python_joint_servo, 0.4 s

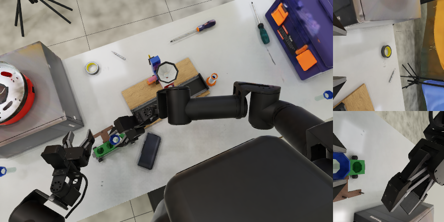R joints -35 -15 75 -95 -19 25 29, 259 222 143, -13 85 -50, 99 15 -1, 40. L joints -8 97 -73 -127 61 -28 29, 316 323 196, 81 -22 -54, -26 -96 0, 60. Camera 158 49 893, 18 -7 -98, -36 -93 0
right.servo_j([-0.604, -0.269, 1.312, -1.655, -0.338, 0.441, 0.511])
right.gripper.move(0.040)
left.servo_j([-0.135, 1.694, -1.282, -2.220, 1.068, -0.492, 0.508])
left.gripper.move(0.060)

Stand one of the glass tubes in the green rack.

right.servo_j([-0.604, -0.268, 1.317, -1.634, -0.335, 0.422, 0.512])
right.gripper.move(0.000)
